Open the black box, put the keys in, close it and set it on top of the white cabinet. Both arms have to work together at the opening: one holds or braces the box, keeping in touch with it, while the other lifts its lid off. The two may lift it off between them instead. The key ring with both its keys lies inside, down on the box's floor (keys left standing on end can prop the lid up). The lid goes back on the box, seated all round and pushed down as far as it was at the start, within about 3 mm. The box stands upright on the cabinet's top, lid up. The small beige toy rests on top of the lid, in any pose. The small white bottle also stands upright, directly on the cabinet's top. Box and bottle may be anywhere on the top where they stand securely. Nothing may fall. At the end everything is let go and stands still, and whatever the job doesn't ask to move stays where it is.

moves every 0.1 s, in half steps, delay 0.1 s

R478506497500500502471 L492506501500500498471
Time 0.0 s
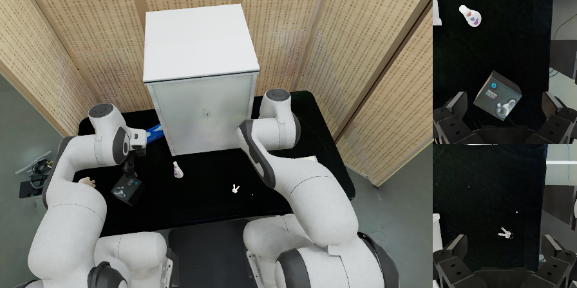C559 R541727372501600495510495401084e550638258 L413725361501600497511497401083e426638246

R456510496499498504471 L483510504501498494471
R428516492499496508473 L473518504501498490474
R405524489501496510489 L467524506502496488490
R401528489499498510500 L467530506500496486500
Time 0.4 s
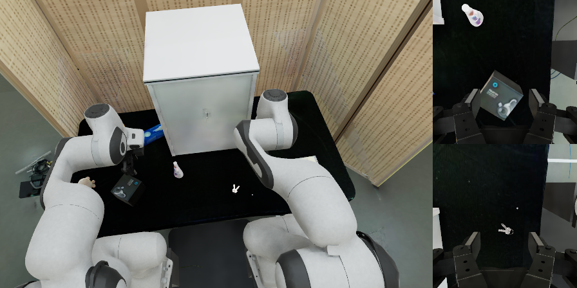C559 R534727372498600496513496401056e551638258 L411725362504600498512498401056e425638246

R397534484499500510500 L467536506500496486500
R397534484497500510500 L467538506500496486500
R395536484497500510500 L469538508498496484500
R395536484496500512500 L469538506498496484500
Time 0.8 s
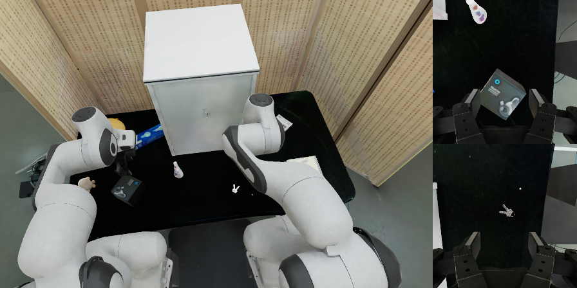C559 R520729370494600496516497401056e552638259 L405728362509600500514499401056e424637247

R393538484496500512500 L469536508498496484500
R393538484495500509500 L467536508500496484500
R393538482495500509500 L467534506500496484500
R393538482495500509500 L467532506500496484500
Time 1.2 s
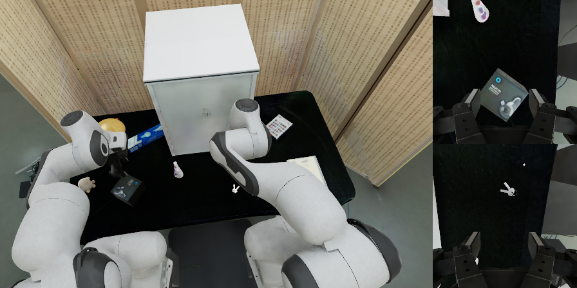C559 R506732368489599496518498402056e553637262 L400731362516599501516499401056e423636250

R393536484495500509500 L467532506500496484500
R393536484495500509500 L467530506500496484500
R393534484495502509500 L467530506500496484500
R391532485493502509500 L465530505500496484500
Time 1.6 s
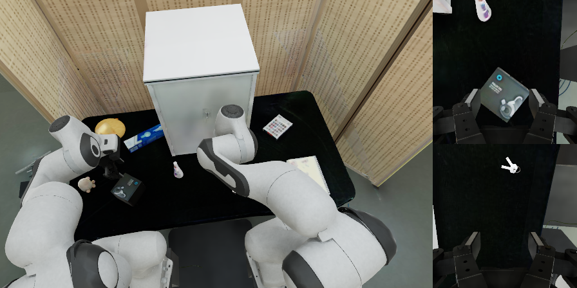C559 R490736365484599496520500402056e552635267 L394734362523597503518499402056e421635253

R389532487493500509500 L465530505500496486500
R386532489492500511500 L463530507500496486500
R386532489492500511500 L463530507500496486500
R386536489493500509500 L463530507500496486500
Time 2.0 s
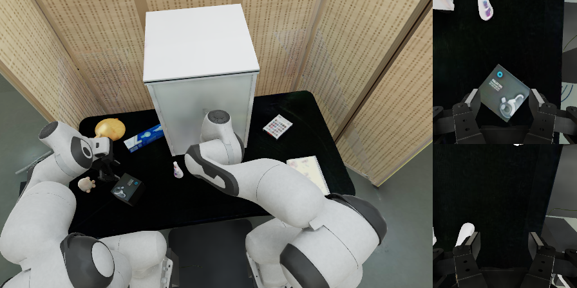C559 R476739363480598496522500403056e549633274 L390737361529596505520500402056e419634255

R386536491493500509500 L463532505500496486500
R386536491493500509500 L463532505500496486500
R386538493491500509500 L463536503500496486500
R386540493491500509500 L463538503500494486500
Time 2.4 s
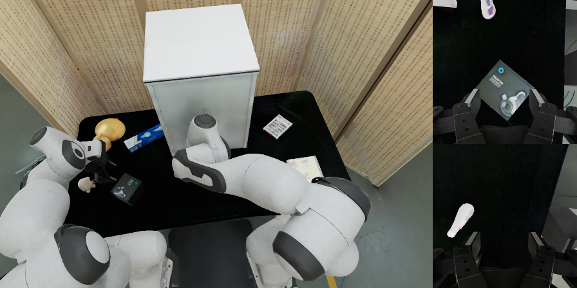C559 R462743361476597495525501403056e544631282 L385740361535593508522500402056e417633259

R386542495490502511500 L461540503500494486500
R383544498490502511500 L462542501500496486500
R385546499490502511500 L462544501500496486500
R385548501492500511500 L464546501500496486500
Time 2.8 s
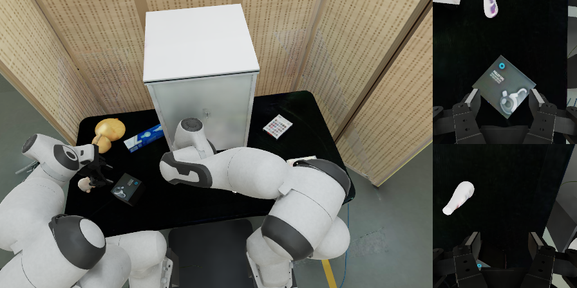C559 R449746361472596493526501404056e539631291 L381744360540591510524500403056e415632263

R386550505492500511500 L464550499500496488500
R388552507490500511500 L466554499500496488500
R388554509490500511500 L466556499500496488500
R389556515490502511500 L468560500500496488500
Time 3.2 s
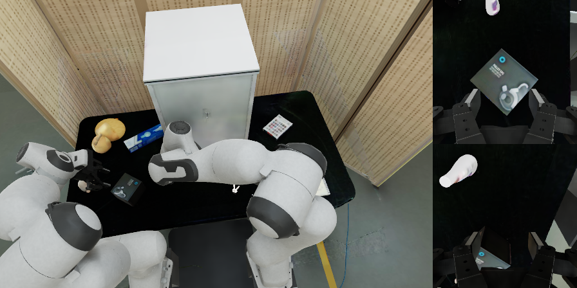C559 R435751362468594492528501404056e531633302 L377750358545588513526500403056e412632270

R390560520492502511500 L468562498500496488500
R392560520492500511500 L470566498500496488500
R419548513493502507500 L478552501499496492500
R427546514493500507500 L479550503499498494500
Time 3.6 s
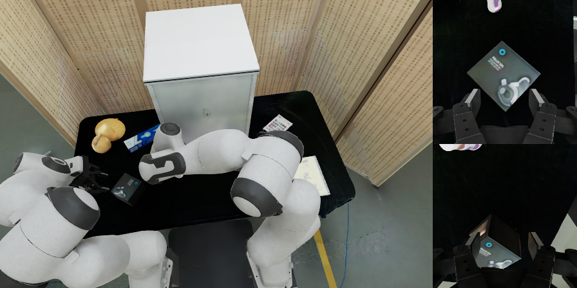C559 R423758365464593490529501404056e523636313 L373757357550585515528501404056e410631277

R435542517495500507500 L481546504499498494500
R437538518495498505500 L483546504
R441538516497498506500 L484544502499498496500
R448536513497498506500 L486542502
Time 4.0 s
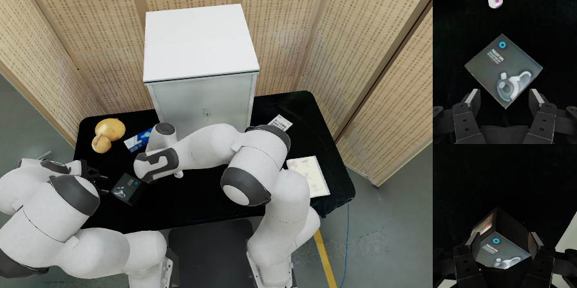C559 R416762367461591488528500404056e519640320 L372761356552584517529501404056e408632283

R460530509 L489532505
R467528508 L489528505498500498500
R471524506 L491526507
R471524506500496502500 L491526505499498496500
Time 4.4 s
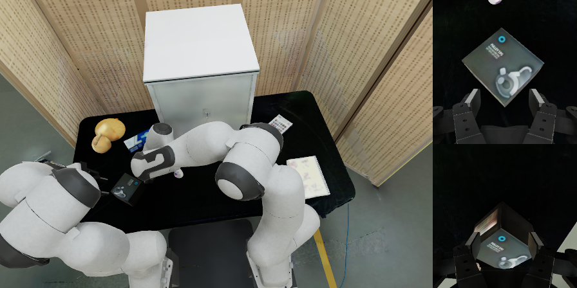C559 R412764368460591487528499404056e516643323 L371764356553583517530501405056e407632287

R471524508 L491528505
R471526508500496502500 L492528503
R470528510 L492528503
R477526507 L494524503
